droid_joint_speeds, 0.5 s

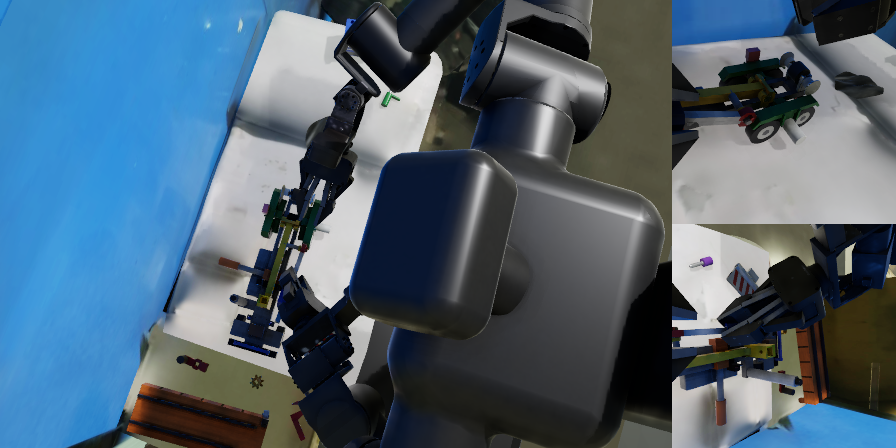R joints -12 -75 56 -130 -28 7 25, 231 -88 158, 6 83 -55, 100 -6 2, 21. L joints 33 27 -27 -130 -71 2 -42, 228 24 85, 46 -54 -70, -71 25 -66, 23. Camera 124 99 1150, 6 -18 -98, -95 -32 0

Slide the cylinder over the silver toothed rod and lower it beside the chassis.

[0.00, 0.00, 0.00, 0.00, 0.00, 0.00, 0.00, 0.80, -0.07, -0.09, -0.07, 0.16, 0.05, -0.04, 0.12, 1.00]
